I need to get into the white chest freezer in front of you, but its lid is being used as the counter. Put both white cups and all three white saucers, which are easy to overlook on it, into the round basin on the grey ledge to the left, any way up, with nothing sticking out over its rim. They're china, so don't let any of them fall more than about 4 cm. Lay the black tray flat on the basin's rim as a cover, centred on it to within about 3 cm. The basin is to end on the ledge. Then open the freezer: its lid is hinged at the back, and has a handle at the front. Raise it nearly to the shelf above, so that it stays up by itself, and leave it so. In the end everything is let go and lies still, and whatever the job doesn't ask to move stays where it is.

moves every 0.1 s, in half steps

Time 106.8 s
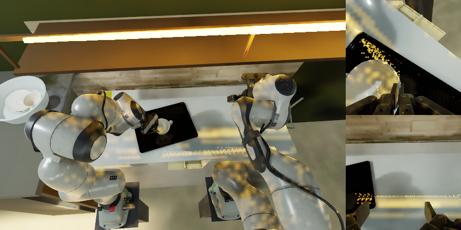C559 R580692387495588548600502507088e573646236 L473763377547587488442521422007e425620303

L232396668505380490493e473488439
L275406626505402492493e483488436
L208366609510382485493e492486409
L311394554506416487493e505490418
L224352540511384477493e513490397
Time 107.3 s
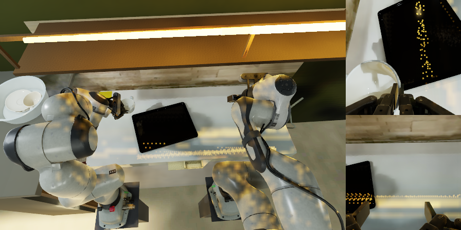C559 R580692387495588548600502507088e573646236 L425748404548584526505527404007e419619298

L305382515508414481493e517494415
L204336485517382472493e528496396
L291372475515414475493e529498417
L208330426528388467493e543504402
L304370434521420472493e541504424
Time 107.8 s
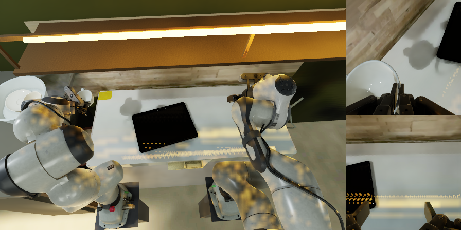C559 R580692387495588548600502507088e573646236 L368724403527573563571529436006e420618284

L242334375534396466493e556510412
L334374403527426473493e550510431
L296344347538410468493e565516425
L374384387531438475493e555514442
L354366345539428474493e565518441
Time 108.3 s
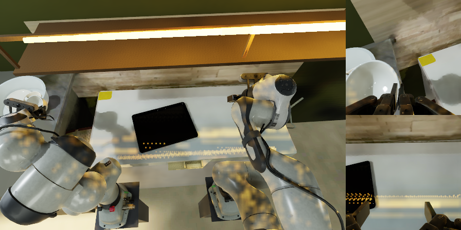C559 R580692387495588548600502507088e573646236 L325701380496557582597523488006e426619274

L371368335541432474493e568520445
L399386354537442478493e564520453
L452418406526466485493e550516465
L496450463517486490493
L518472500511496493493
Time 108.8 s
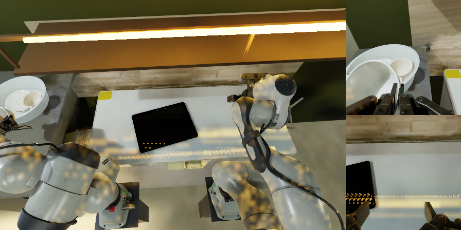C559 R580692387495588548600502507088e573646236 L307687358476546586597514519006e433621269

L521482508509500495493
L521484506507500495493
L521484506506500497493
L520486504
L518488504
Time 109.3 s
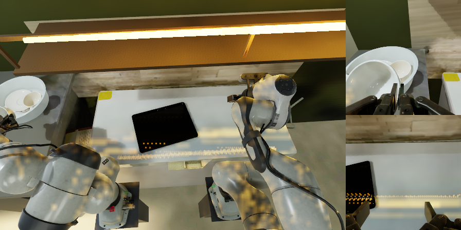C559 R580692387495588548600502507088e573646236 L308686359477544587597512520006e433621269

L514492502
L510496501
hold
hold
L494502499
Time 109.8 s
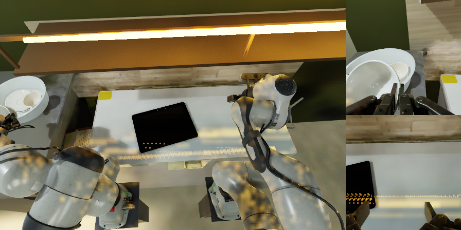C559 R580692387495588548600502507088e573646236 L311685359477543587597512520006e436622267

L492502499
L492502499
L492502499
L492502499
L492502499
L494502499
L494502501
L496502502
L496502502
L496500502
L496500500
L476508521486500498493
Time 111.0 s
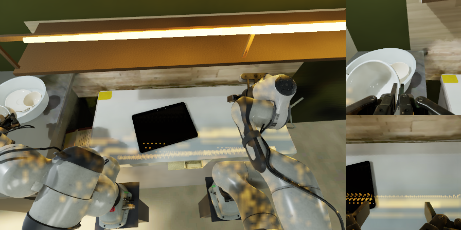C559 R580692387495588548600502507088e573646236 L310685359477543587597512520006e435622268

L457514544476498499493
L445520560466498498493
L438530574458500497493
L431534577456500497493
L430534571458500497493
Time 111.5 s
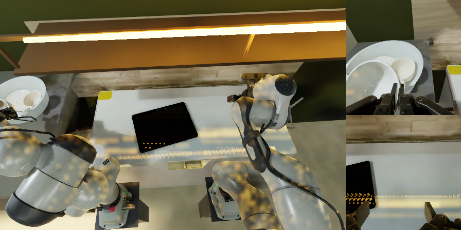C559 R580692387495588548600502507088e573646236 L304686368476556579597515520006e427619275

L424534566458500497493
L423534564456498497493
L423532556458498499493
L424540554460498500493
L424548552462498500493
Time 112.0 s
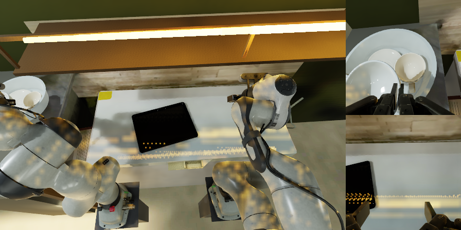C559 R580692387495588548600502507088e573646236 L292691384476575561597518515006e412618289

L432548537468496498493
L441564526472496499493
L450580517476498499493
L459580506480498500493
L470588497486498500493
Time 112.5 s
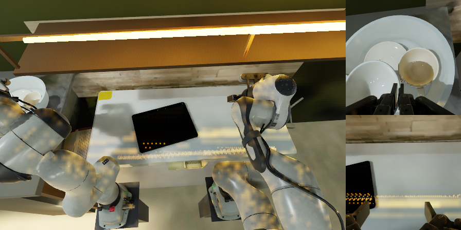C559 R580692387495588548600502507088e573646236 L285702391477583551597519514006e400621297

L477594489490500501493
L485600486492500501493
L492582483494502501493
L498564484
L500546486
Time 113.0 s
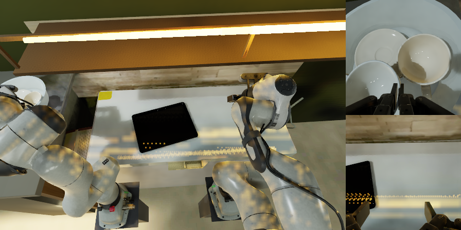C559 R580692387495588548600502507088e573646236 L283717391476584548597519515006e394623302

L502536486
L504536486
L504532486
L504530486
L502526486
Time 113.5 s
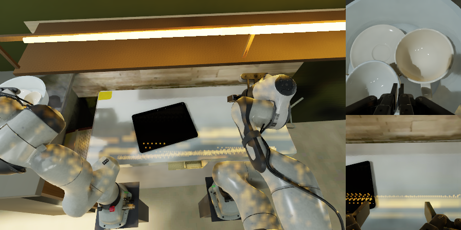C559 R580692387495588548600502507088e573646236 L283721391476584548597519515006e393624302

L502524486
L502520486498502502515
L503518488498502502515
L503516488498502502515
L506518487498504500507
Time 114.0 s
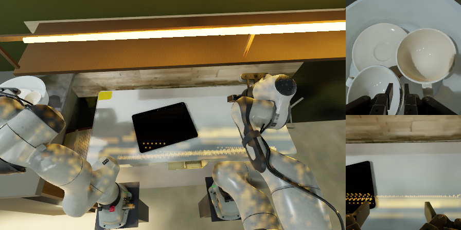C559 R580692387495588548600502507088e573646236 L282721391474584548597521515021e393624303

L508520485
L508520485
L508520485
L505514489
L503508492
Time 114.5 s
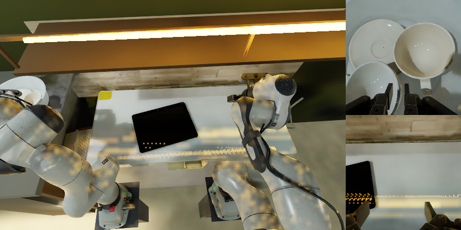C559 R580692387495588548600502507088e573646236 L283723390475584548597520514022e393624302

L502504496
L502504496
L505474492
L507444487
L515406477498498500500
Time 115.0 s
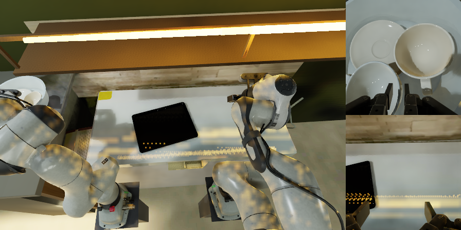C559 R580692387495588548600502507088e573646236 L283721390475584548597521514022e394623301

L523370470500498502500
L545376459501490512500
L564398449504484521500
L566440449502484518500
L580468448504482523500
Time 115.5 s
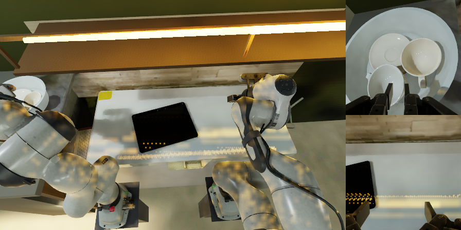C559 R580692387495588548600502507088e573646236 L288703384466580549594529519022e407619294

L581478455505480525500
L581480459505480525500
L566480471504486519500
L559476474504488517500
L547474477506490515500
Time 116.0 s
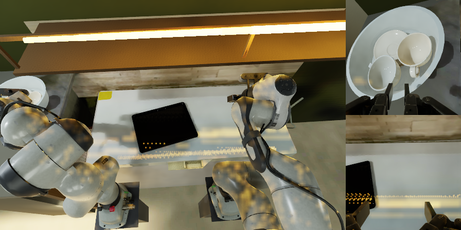C559 R580692387495588548600502507088e573646236 L298703378452574548588539527022e420618288

L541474478506490515500
L538476482505490513500
L538476488505492511500
L533476490505492511500
L528474487505492511500
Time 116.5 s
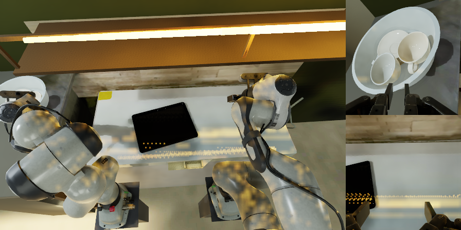C559 R580692387495588548600502507088e573646236 L304702375444569546583545532022e427618286

L526476487505492509500
L526474487505492509500
L521474492505494507500
L517476496503496506500
L512476497504498504500
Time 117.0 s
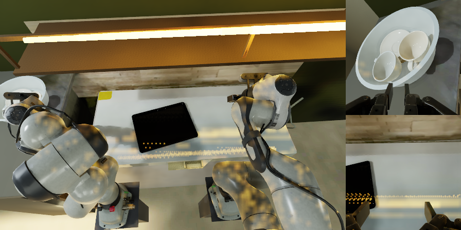C559 R580692387495588548600502507088e573646236 L306702373441567546581548534022e430619285

L510478499
L508476501
L508476501
L508480501
L506486499
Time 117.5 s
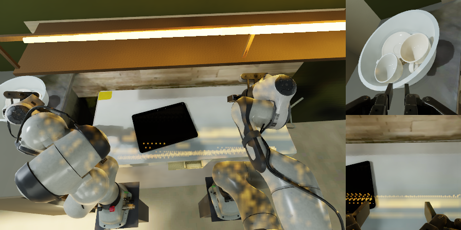C559 R580692387495588548600502507088e573646236 L307699374440565546580549535022e432619285

L504494498
hold
hold
hold
L500502504
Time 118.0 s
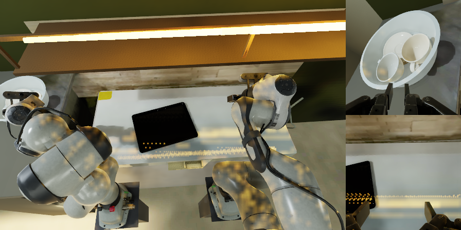C559 R580692387495588548600502507088e573646236 L307699373439565546579549536022e433619284

L502502504
L501502506
L501504506
L502504504
L500504502
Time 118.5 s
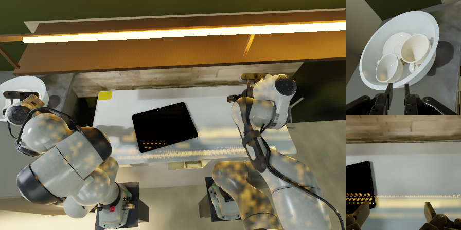C559 R580692387495588548600502507088e573646236 L307699373439565546579549536022e433619284

hold
hold
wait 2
L501508508496502500500e495498508
L510530519486512502500e490498519
L524564537469526505500e478496538
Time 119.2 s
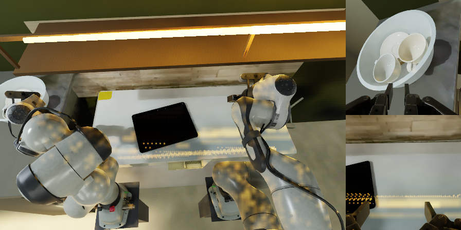C559 R580692387495588548600502507088e573646236 L309701375441566546581550531022e432619285

L540606555453542507500e463496558
L557646567439558507500e447496577
L573674570433572507500e430498585
L592688575431586504500e416500583
L612688577436596501500e403504576
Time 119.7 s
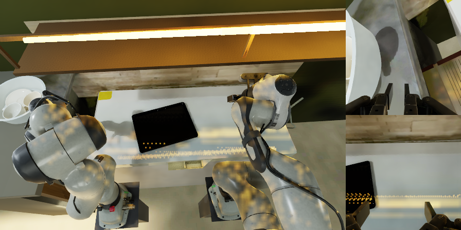C559 R580692387495588548600502507088e573646236 L326729386457582538580554474022e425619295

L630674579442602498500e396506563
L640646580454602495500e392510546
L642614578466600494500e394510531
L635580573477594493500e402512517
L621554568485582494500e413512508
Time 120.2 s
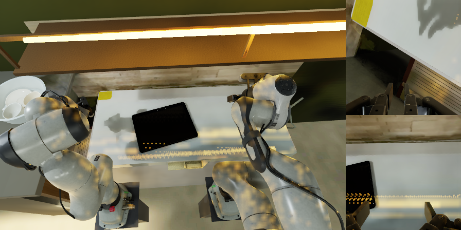C559 R580692387495588548600502507088e573646236 L354755397480593531545537419022e410620303

L602532560492568495500e427510502
L567510548498546496500e442508496
L531498534502528496500e457506491
L509492525504514496500
L500490520504508498500
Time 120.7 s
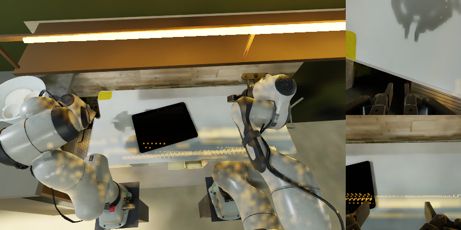C559 R580692387495588548600502507088e573646236 L365759402489594531526533409022e404621303

L500490518504506498500
L500490516504506498500
L500490516504506498500
L498492514
L499496510
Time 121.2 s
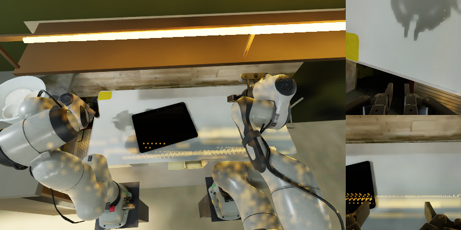C559 R580692387495588548600502507088e573646236 L365758404489594533523534409022e403621303

L501498506
L502500502
L502502500
hold
hold
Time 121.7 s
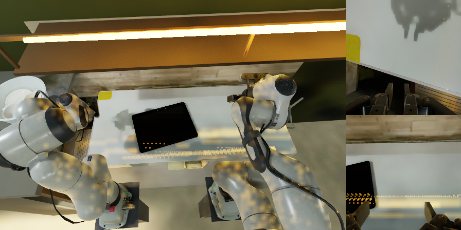C559 R580692387495588548600502507088e573646236 L365758404491594534523535409022e400622302

L506506497498502500500e498500500
L523520488494514495500e478504498
L551542477489530491500e447512490
L585564463484550484500e409522482
L616578452484566478500e372538472
L639582443487582472500e341556460
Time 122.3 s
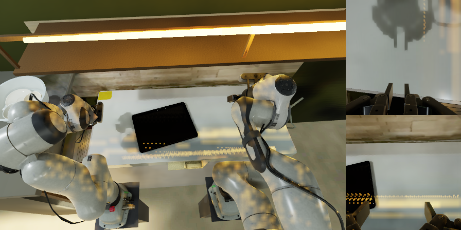C559 R580692387495588548600502507088e573646236 L374764400500596526504526404022e394623301

L656576437494592467500e320578450
L664564436502600466500e311600441
L668548440510604465500e312622435
L663532446520604468500e322640432
L652518454527600473500e340652432
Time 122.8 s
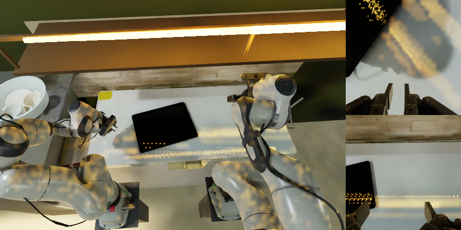C559 R580692387495588548600502507088e573646236 L401776388527595514447527419022e365638293

L637506463533592477500e363654433
L620496471534580482500e388650437
L601490479534568486500e413636446
L580490483529552489500e439612455
L558490484521536492500e459580467
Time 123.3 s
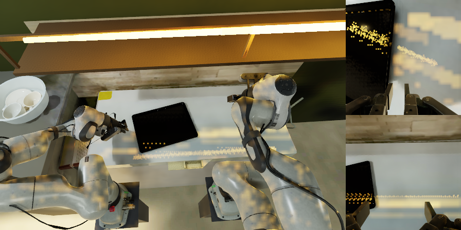C559 R580692387495588548600502507088e573646236 L421776385543589515418546465022e345663283

L538494484511520495500e478546477
L524498483504512498500
L516502480502506500500
L512504479
L512504479
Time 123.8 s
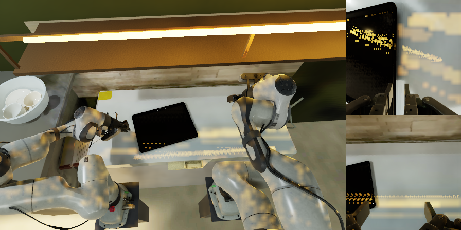C559 R580692387495588548600502507088e573646236 L424775386546587516417549471022e342668281

L512504479
L512504481
L508504485
L503502490
L500500496
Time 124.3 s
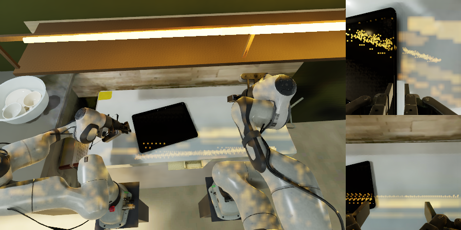C559 R580692387495588548600502507088e573646236 L425776383546587515417549473022e342668281

hold
hold
hold
hold
L513520506
L527540509
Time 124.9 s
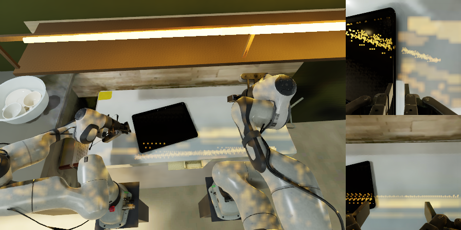C559 R580692387495588548600502507088e573646236 L425777383545588516417548472022e342669282

L543558515
L552564522500502498500
L541550527
L527534529
L517524528
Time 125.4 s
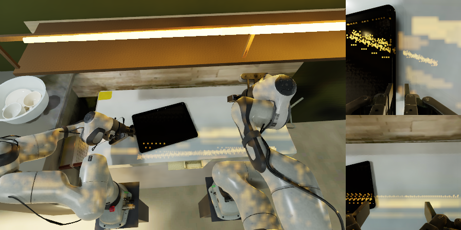C559 R580692387495588548600502507088e573646236 L432786383545588514416547472022e341671292

L511520525
L512520521
L514522520
L518522522
L518518522
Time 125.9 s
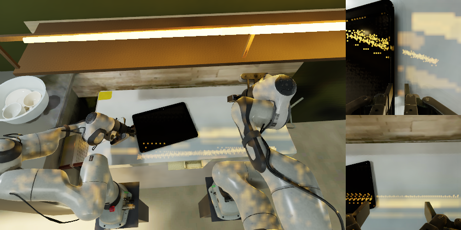C559 R580692387495588548600502507088e573646236 L433788384545588515416547472022e341672295

L516518520
L516518518
L516518516
L516518516
L516518516
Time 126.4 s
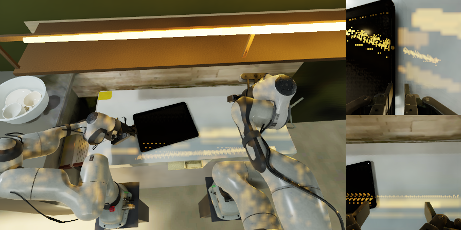C559 R580692387495588548600502507088e573646236 L434788385545588516417548472022e341672297

L517518514
L517518514
L515518514
L515518514
L513518511498502498478
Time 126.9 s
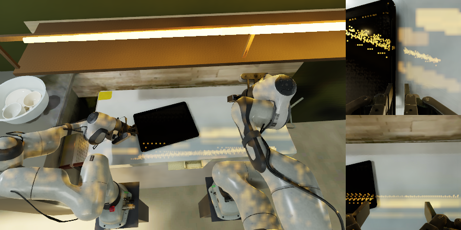C559 R580692387495588548600502507088e573646236 L435788385545588516417548472022e341673298

L511518511498502498478
L511518511498502498478
L499526508496502504493
L495524506496502504495e502508520
L495524506496502504495
L495524506496502504495
L495524506
L495524506
L495524506
L495524506
L495518506
L495510506
L495504506
L495498506
L495498506
